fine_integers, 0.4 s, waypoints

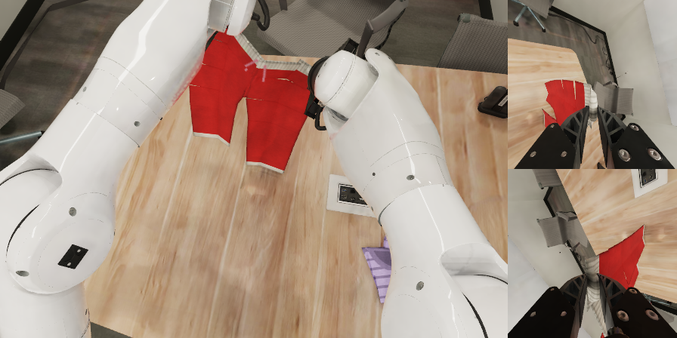R 617 -66 484, 70 19 -69, -70 34 -62, 15. L 626 135 588, 70 23 -68, 72 -20 67, 11. Camera 90 -53 1054, 45 10 -89, 21 -98 0
61705,-6604,48367,-14265,18813,-3786,1499,62640,13480,58783,19496,17477,10396,1096

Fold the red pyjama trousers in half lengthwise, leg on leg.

64071,-7307,49292,-14711,18425,-4765,0,64497,13735,58033,19041,17443,9831,0
